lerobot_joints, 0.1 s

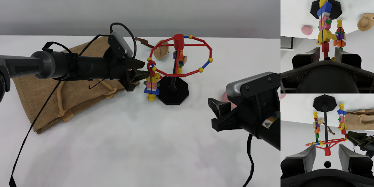R joints 18 64 -26 11 2 -9, 280 -166 248, 75 37 -55, -41 91 5, 44. L joints -18 121 -70 83 -41 -51, 426 18 169, 36 -81 -47, 91 41 -1, 33. Camera 4 1 698, 54 4 -84, 3 -100 -2
{"right_j1.pos": 18.1, "right_j2.pos": 64.1, "right_j3.pos": -26.2, "right_j4.pos": 11.2, "right_j5.pos": 1.6, "right_j6.pos": -9.1, "right_grip.pos": 44, "left_j1.pos": -18.4, "left_j2.pos": 120.9, "left_j3.pos": -70.4, "left_j4.pos": 83.0, "left_j5.pos": -41.4, "left_j6.pos": -50.8, "left_grip.pos": 33}

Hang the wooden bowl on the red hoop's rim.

{"right_j1.pos": 18.1, "right_j2.pos": 64.1, "right_j3.pos": -26.2, "right_j4.pos": 11.2, "right_j5.pos": 1.6, "right_j6.pos": -9.2, "right_grip.pos": 45, "left_j1.pos": -14.7, "left_j2.pos": 118.2, "left_j3.pos": -68.3, "left_j4.pos": 84.4, "left_j5.pos": -45.1, "left_j6.pos": -52.0, "left_grip.pos": 55}
